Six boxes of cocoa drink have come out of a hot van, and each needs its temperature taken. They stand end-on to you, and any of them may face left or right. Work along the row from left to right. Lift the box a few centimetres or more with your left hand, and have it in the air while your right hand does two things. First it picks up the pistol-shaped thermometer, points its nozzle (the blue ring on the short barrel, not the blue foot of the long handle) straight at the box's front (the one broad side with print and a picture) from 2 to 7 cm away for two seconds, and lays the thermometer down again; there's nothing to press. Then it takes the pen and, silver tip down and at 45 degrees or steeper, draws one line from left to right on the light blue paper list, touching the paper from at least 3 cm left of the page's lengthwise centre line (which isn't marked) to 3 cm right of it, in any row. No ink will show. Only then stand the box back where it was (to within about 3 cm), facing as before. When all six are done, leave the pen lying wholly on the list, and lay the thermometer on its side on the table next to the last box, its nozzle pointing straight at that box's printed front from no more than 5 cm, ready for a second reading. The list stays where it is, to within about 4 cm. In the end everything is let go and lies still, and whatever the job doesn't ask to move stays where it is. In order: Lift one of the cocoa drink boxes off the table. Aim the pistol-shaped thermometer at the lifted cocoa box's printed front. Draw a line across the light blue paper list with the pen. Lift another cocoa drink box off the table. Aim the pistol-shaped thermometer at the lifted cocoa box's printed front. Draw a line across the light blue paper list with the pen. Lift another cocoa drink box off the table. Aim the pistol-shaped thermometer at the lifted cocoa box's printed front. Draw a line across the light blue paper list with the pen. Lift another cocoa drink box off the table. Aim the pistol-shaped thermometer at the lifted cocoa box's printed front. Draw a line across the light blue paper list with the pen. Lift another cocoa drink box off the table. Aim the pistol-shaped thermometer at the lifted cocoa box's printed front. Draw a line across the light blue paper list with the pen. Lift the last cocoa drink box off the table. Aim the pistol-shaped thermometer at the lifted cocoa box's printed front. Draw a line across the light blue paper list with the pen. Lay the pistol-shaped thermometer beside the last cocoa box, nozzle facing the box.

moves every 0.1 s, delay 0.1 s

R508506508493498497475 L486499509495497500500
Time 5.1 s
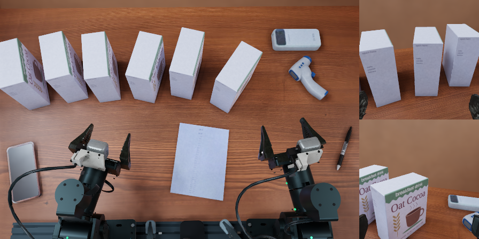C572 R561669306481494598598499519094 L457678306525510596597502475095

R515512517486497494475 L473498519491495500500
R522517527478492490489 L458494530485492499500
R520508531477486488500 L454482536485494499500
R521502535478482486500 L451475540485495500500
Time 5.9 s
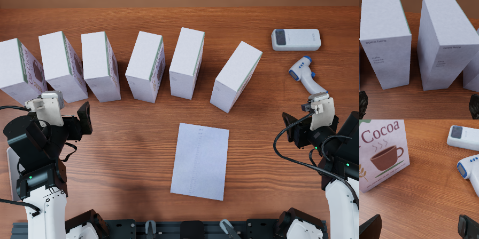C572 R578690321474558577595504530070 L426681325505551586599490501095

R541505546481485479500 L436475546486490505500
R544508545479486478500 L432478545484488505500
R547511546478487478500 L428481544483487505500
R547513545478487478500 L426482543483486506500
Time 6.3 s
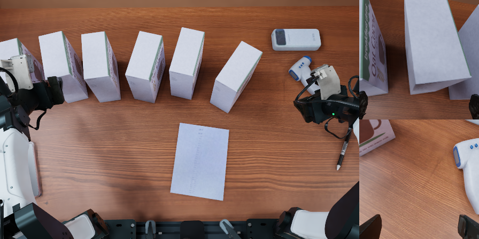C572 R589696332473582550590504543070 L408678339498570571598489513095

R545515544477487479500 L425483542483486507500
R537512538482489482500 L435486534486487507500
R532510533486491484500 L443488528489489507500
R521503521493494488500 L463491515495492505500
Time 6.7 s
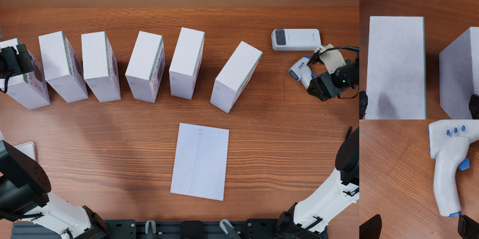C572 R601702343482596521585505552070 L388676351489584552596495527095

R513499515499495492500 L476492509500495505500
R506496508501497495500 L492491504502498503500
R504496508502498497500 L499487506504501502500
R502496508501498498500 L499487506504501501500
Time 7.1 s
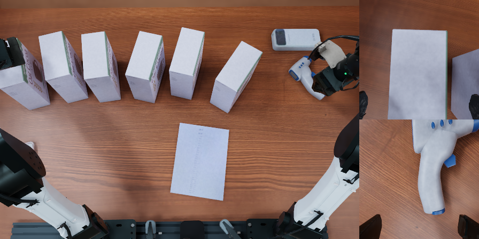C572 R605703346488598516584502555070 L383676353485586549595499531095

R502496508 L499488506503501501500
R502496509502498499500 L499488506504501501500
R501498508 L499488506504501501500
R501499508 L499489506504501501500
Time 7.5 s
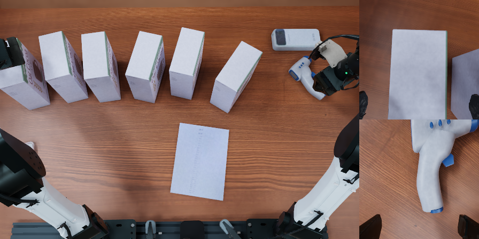C572 R605703346488598516584501555070 L383675353485586549595499531095

R501499507 L499489506504501501500
R501499507 L499489506504501501500
R501499507 L499489506504501501500
R501499507 L499489506504501501500
R501499507 L499489506503501501500
R500499506 L499490505503500501500
R500499504 L499495503
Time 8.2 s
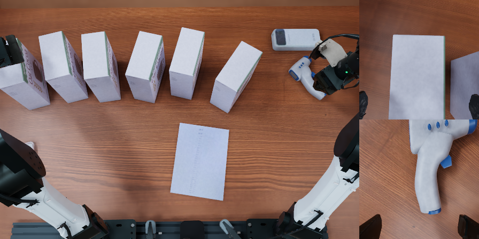C572 R606703347488598516583501555070 L382673354485585551595499530095

R499499503
R499499503
R499499502
R499500502
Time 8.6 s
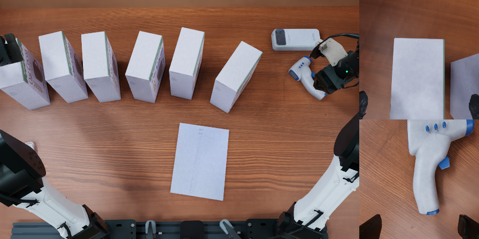C572 R606702347489598517583500556070 L382673354484584551595499530095

R499500502
R499500502
R499500501
R499499502
R499499502
R499499502
R499500502
R499500501
L500519500499500500500
L499538500498500499500
L502552494495500498500
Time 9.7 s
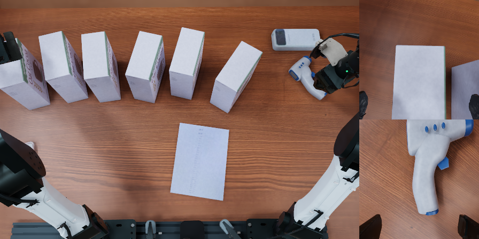C572 R606702347489598517583500556070 L381674356483582554595500530095

L504553490494500497500
L504544491496500498500
L504539492496500498500
L504528492496500498460
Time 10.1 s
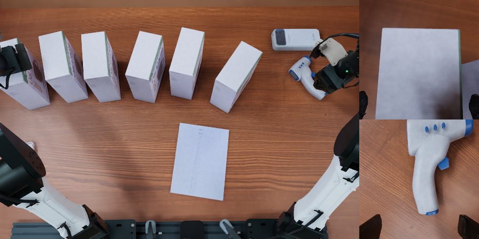C572 R606702347489598517583500556070 L381687356483583553595500530095

L503519493497500499460
L503514493497500499460
L503514493497500499460
L503514493496500499460
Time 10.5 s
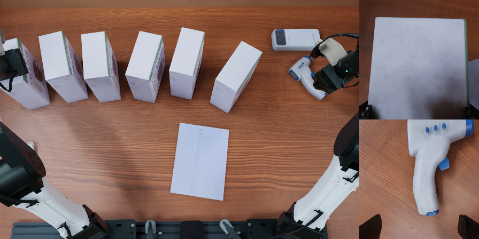C572 R606702347489598517583500556070 L381689356484583553595500530061

L503514493496500499460
R500513503 L503514493496500499460
R500526505500499500500 L502514493496500499490
R498540505 L503496491497500499490
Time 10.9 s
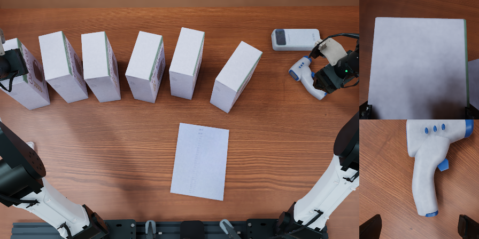C572 R606703349489598518583499556070 L381689356483583553595500530061

R495552498496498501500 L503478490497500499490
R493552494494498502500 L504458487
R493548492494498502500 L502440488
R494541492495498502500 L502438481505500504490
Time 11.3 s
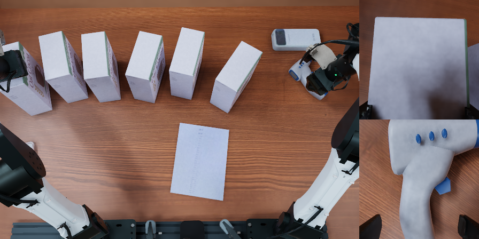C572 R606717352489598518582498558070 L384686351488588546595497530061

R494538492496498501500 L503441471508500506490
R495528491496499501460 L511454448506500505490
R495518490496500501460 L518469431504501503490
R498512491497500500460 L522481424
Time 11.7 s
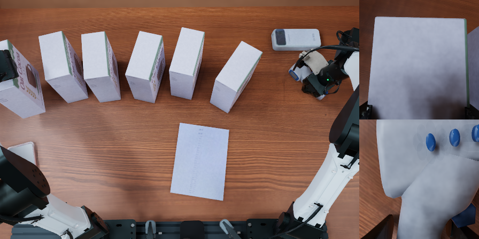C572 R604725353487598517580500560042 L386672341485586550595498532061

R499512489496501500465 L523486425501502502490
R499512489496501500465 L530488433501505502490
R499512489496501500465 L536489441502508502490
R501493490497501500490 L551493461502514502490
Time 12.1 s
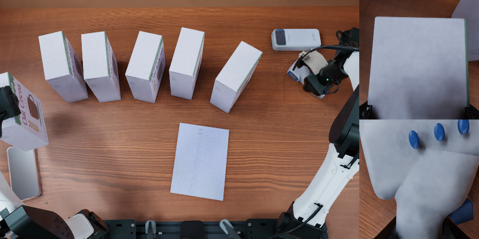C572 R604725353488598517580500560035 L394669316484586549595499533061

R502473490497501500490 L564497476502519501490
R502453488498499499490 L574501488501522500490
R504434494504496497490 L580504493501524499490
R501430489510485495490 L579504494501523500490
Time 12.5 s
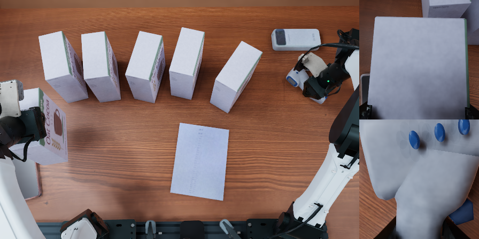C572 R602722346484599506580509560035 L415667308493585552599500514061

R495431480513476494490 L576505494500521499490
R486444464510466495490 L574506496499518499490
R478462450505461496490 L571507498499516500490
R474474446503458496490 L569507502499515500490
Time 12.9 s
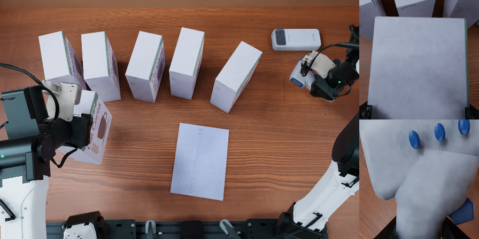C572 R599706339486598510564501577035 L444668309510584553598499483061

R470476447503456496490 L566505507500513501490
R463474453504455496490 L566503514500513501490
R458473458505455496490 L566500520501513502490
R447475466505455496490 L567491525505513501490
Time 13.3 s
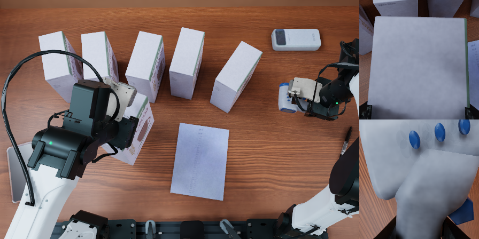C572 R588700323485599503525501597035 L470671310523585547591497460061

R439478471504456496490 L568484526508514500490
R433479477504458497490 L557483522507511500490
R431480478503460497490 L546485519506509500490
R432481479503463497490 L524487514506504500490
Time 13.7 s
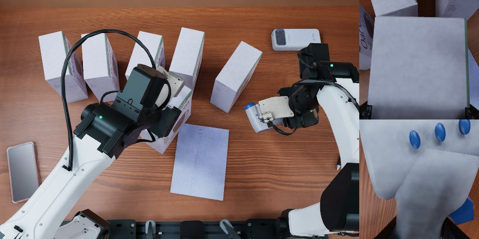C572 R565695315488599498476499597035 L494669317532584544582498443061

R433480480503464497490 L510488510505501500490
R446479487504471498490 L498497502501499501490
R457478495506477499490 L495506497498500502490
R478484500505487500490 L496507497
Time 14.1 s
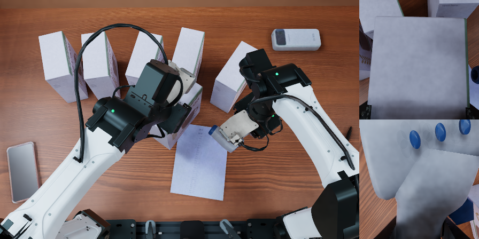C572 R542691308492599492440501580035 L498669318533583544581499441061

R492490502503494500490 L496506498
R501493503 L497506498
R502493503 L497506498
R501493503 L497506498
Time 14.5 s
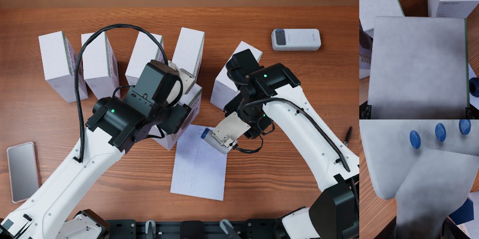C572 R538690308493600493433501574035 L498669318533584544581499441061

R501493503 L497505498
R501493503 L497506498
R501492503 L498505498
R501492503 L498505498
R501494502 L498504499
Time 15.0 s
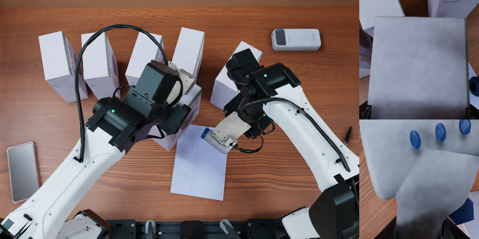C572 R538689308493600493433500574035 L497669318533584543581499441061

R501495502 L498504499
R501495502 L498504499
R501495502 L498504499
R501495502 L498504499
R501495502 L498504499
R501495501 L498504499
R501496500 L498503499
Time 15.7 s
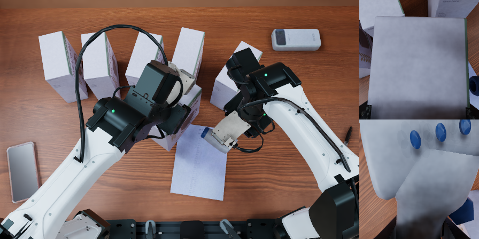C572 R538689308493600494433500574035 L497670318533584543581499441061

R501496500 L498502499
R500496500
R500496500
R500496500
R501497500
R501497500
R500497500
R500497500
R500497500
R500497500
R500497500
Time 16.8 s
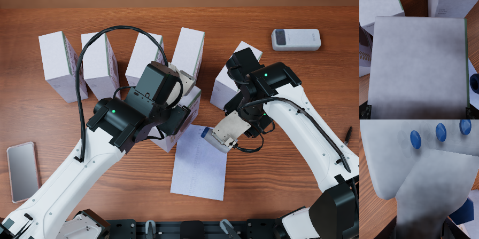C572 R538689308493600494433500574035 L497670317532585543581499441061

R501497500
R501497500
R500497500
R500497500
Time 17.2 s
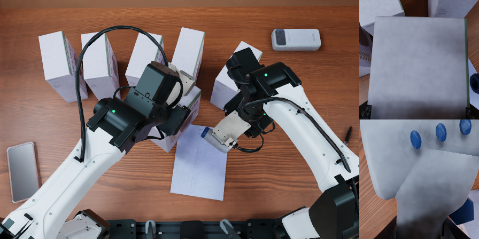C572 R538689308493600494433500574035 L497670317532585543580499441061

R500497500
R500497500
R500497500
R500497500
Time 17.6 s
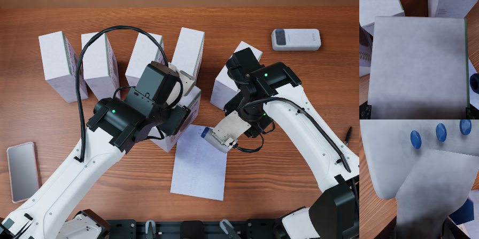C572 R538689308493600494433500574035 L497670317532585543580499441061

R500497500
R500498500
hold
hold
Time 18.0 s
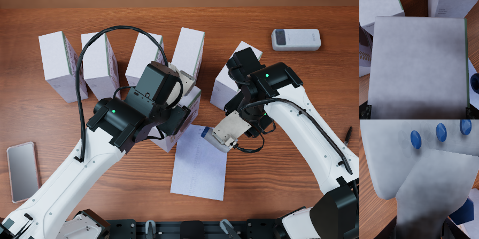C572 R538688308493600495433499574035 L497670317532585543580499441061

hold
hold
hold
hold
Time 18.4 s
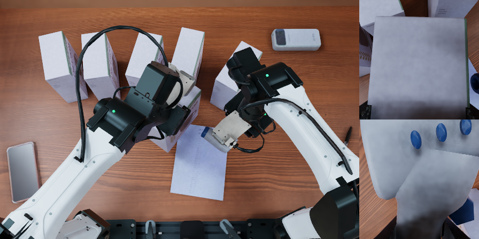C572 R538688308493600495433499574035 L497670317532585543580499441061

hold
hold
hold
R514507505500506500490 L482499499500495500490
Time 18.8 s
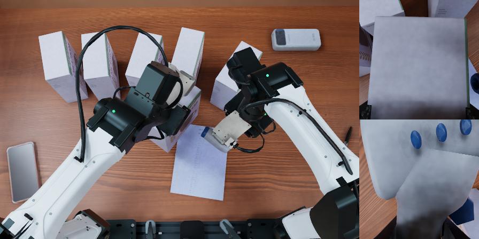C572 R538688308493600495433499574035 L497670317532585543580499441061

R529513511499511500490 L465498498500490500490
R548523516498519501490 L441495497501484499490
R559533516496522501490 L430490497503480498490
R563538514494523502490 L424489496503479499490
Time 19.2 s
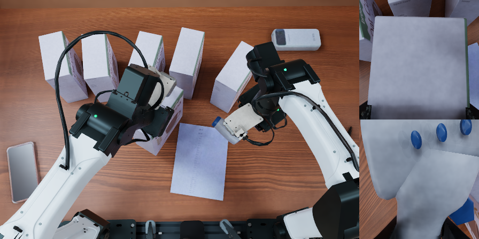C572 R549690314492600499445496584035 L483671316526585545587499451062

R562541514493523503490 L425492496503480500490
R559545513491523504490 L426494496502482499490
R557546511491523504490 L427495495502483499490
R544548510492519505490 L429495494502484499490
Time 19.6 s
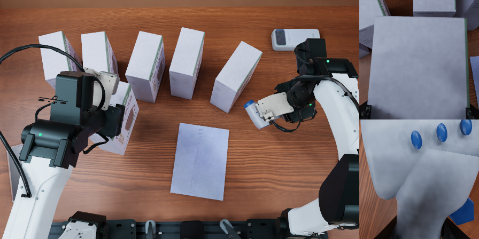C572 R572698322491600501472496596035 L454668315511584553598500478062

R533548512494515505490 L431495494502485499490
R515549509495509506490 L432495494502485499490
R505550507496506506490 L431494495502486499490
R497546501496504506490 L431492498502486499490
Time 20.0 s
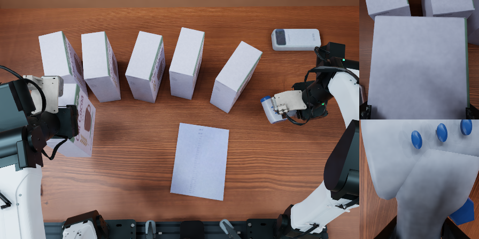C572 R584711327490599501485498599035 L427668312497584555600501504062

R494545491494504506490 L429489501503486499490
R494536485493504505531 L434486511505488500490
R495527485493504505531 L438486518506489500490
R495520487494503504524 L451490541506494500490
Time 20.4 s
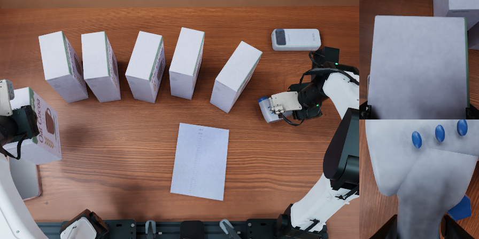C572 R584719329488599502486496599052 L403668310486585551597500525062

R496519487493503504500 L461495557505497500490
R496501487493503503500 L470499571504498500490
R497482488494503503500 L475502577503498499490
R500464493496505502480 L477502579503497499490
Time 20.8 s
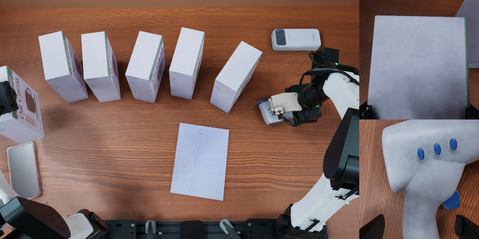C572 R584718327487599498486500599064 L389670326484584552596500528061

R503450502501506500480 L475502579504497500490
R510461499501516497491 L478500566504496501490
R516480493499526496500 L481499555503496501490
R521499482494536495500 L489495534503497501490
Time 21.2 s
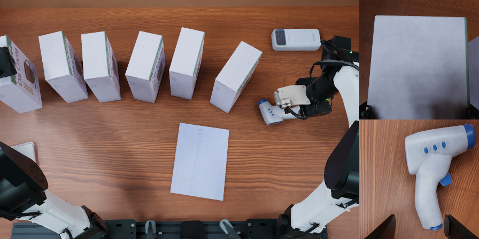C572 R584704326487599498493501600045 L383674349485584552596500529062

R523507477492542495500 L493492519503497501490
R523510472490545495500 L497491509503498501490
R522512468489546496500 L497490508504499500490
R522513467489547496500 L498491508504499500490
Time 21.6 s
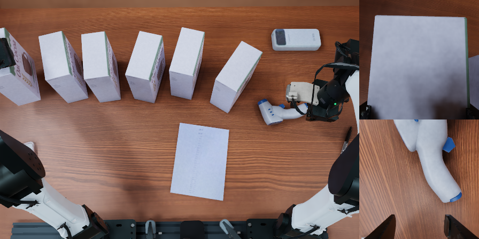C572 R592702322491600498530504595045 L381675354483584552595500530062

R521513466489547496500 L499491508504500500490
R521512467489547496500 L499491508504500500490
R520512467489547496500 L499490507504500500490
R520512467489548495500 L499490507504500500490
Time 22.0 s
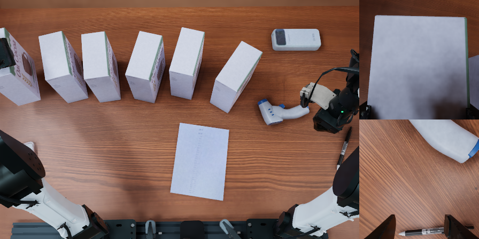C572 R600704314494600494569509572045 L381675354483584552595500530062

R519512467489547495500 L499490507504500500490
R519511467489547495500 L500490507504500500490
R518511466489547495500 L500490508504500500490
R518512466489547496500 L500491507504500500490
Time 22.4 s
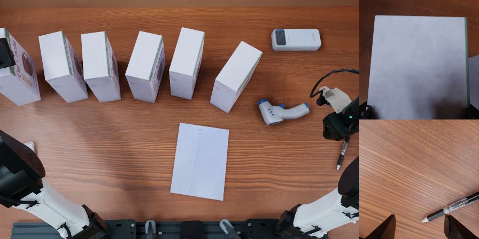C572 R607705306495599489594509534045 L381675354483584552595500530062

R517513466489547496500 L499491507504500500490
R517513467489547496500 L499491507504500500490
R515515467489546497500 L499491507504500500490
R512515471489540498500 L499491507504500500490
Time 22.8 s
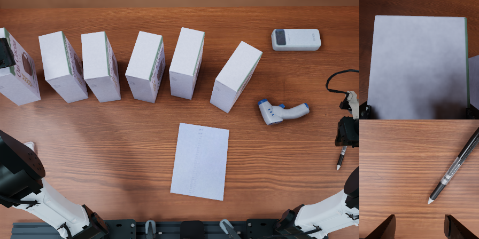C572 R615705298494599487599504489045 L381675354483584552595500530062

R508516474489533499500 L500491507504500500490
R501516481491522501500 L500492506504500500490
R498516486492513502500 L500494504
R496516488493508503500 L500496502
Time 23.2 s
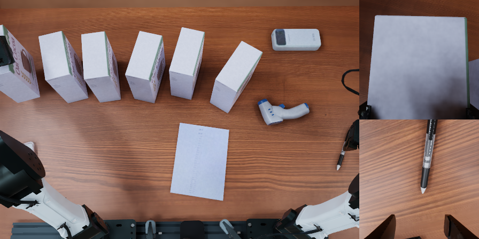C572 R619705293494599485592500460045 L380673355483583554595500530062

R495516489493505503500 L500496502
R495516489493504503500 L501496502
R495516489493504503500 L501496502
R495516489493503504500 L500496501
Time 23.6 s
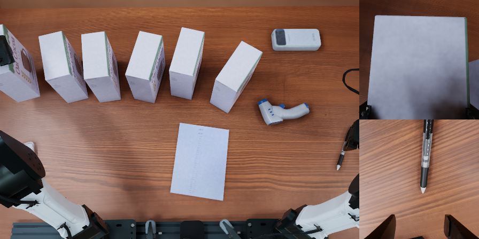C572 R619705293494599485591499458045 L381673355483582554595500530061

R495516489494503504500 L500496501
R495516489494503504500 L500496501
R495515489494503504500 L501496502
R495515489494503504500 L501496502
R495515489494503504500 L500496501
R495515489494503504500 L500496501
R503515499493494503500 L500496501
R510513509493485502500 L500496502
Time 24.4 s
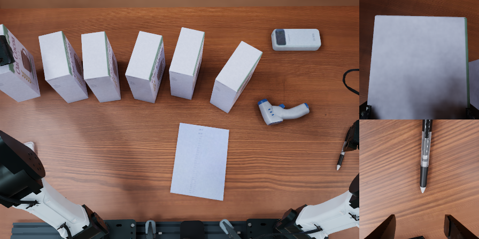C572 R619706293492598483590499457045 L381673355483582554595499530061

R523507525494472500500 L500496502
R534499539497462497500 L500496502
R537497545497456497500 L500496501
R536498543496453498500 L500496501
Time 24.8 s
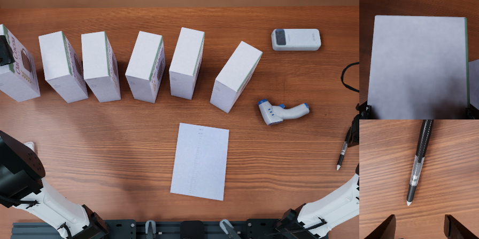C572 R626709300496597476598498478045 L381673355483582554595499530061

R537498542495452498500 L500497501
R537498542495451498500 L500497501
R536498542494451498500 L500497501
R535499542494451498500 L500497501
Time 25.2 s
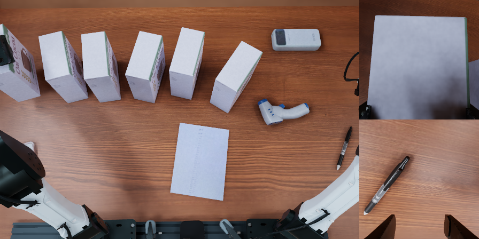C572 R638708313510596475597496522045 L381673355483582554595499530061

R535499542493451498500 L500497501
R534499542492451498500 L500497501
R528500536492457499500 L500497501
R522501530493463499500 L500497501
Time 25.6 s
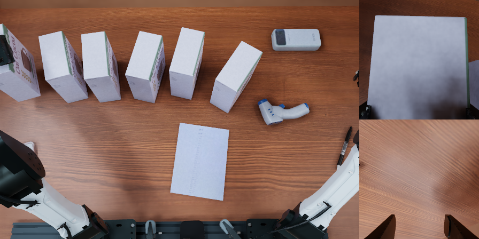C572 R650707327523595479578495562045 L381673355483582554595499530061

R511501519494475500500
R504501511496484500500
R500502507497491500500
R499502507498494499500
